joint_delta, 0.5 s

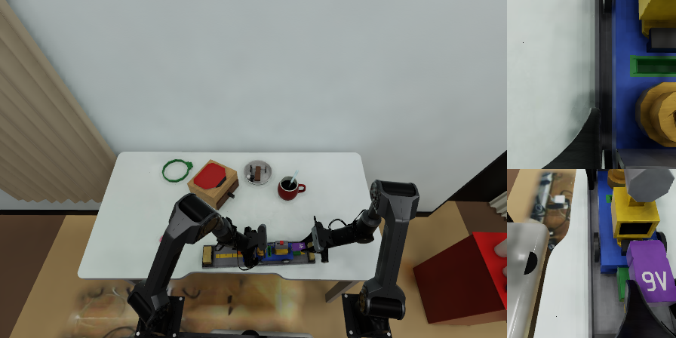R joints -8 134 -36 -92 -50 -11, 226 -160 68, -2 77 -64, 100 3 1, 26. L joints -39 131 -47 60 -23 -14, 219 10 31, 2 -49 -87, -100 -4 0, 75. Camera -110 18 1065, 57 1 -82, 0 -100 -1

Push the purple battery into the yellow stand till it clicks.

R500499499494500505475 L494504496497499502445
